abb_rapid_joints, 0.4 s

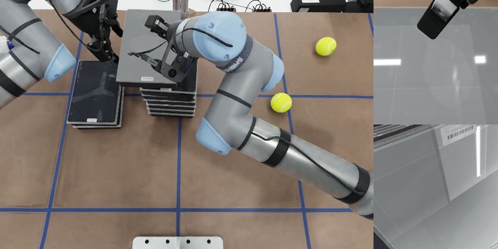R joints 37 -40 86 -63 88 -87, 644 25 262, 61 35 -71, 20 80 57, 88. L joints -57 -133 -79 -113 -142 29, 632 155 230, -2 -40 -92, -100 3 1, 88. Camera 195 -15 793, 35 -2 -94, -1 -100 2
T_ROB_R: MoveAbsJ [37.4,-39.7,85.8,-63.1,88.0,-86.7], vmax, fine, tool0;
T_ROB_R: g_MoveTo 87.6;
T_ROB_L: MoveAbsJ [-57.0,-133.4,-79.3,-113.2,-142.4,29.3], vmax, fine, tool0;
T_ROB_L: g_MoveTo 87.6;

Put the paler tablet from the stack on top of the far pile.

T_ROB_R: MoveAbsJ [39.1,-45.3,87.2,-58.8,89.3,-86.4], vmax, fine, tool0;
T_ROB_R: g_MoveTo 87.5;
T_ROB_L: MoveAbsJ [-53.6,-140.0,-70.9,-117.5,-140.3,27.6], vmax, fine, tool0;
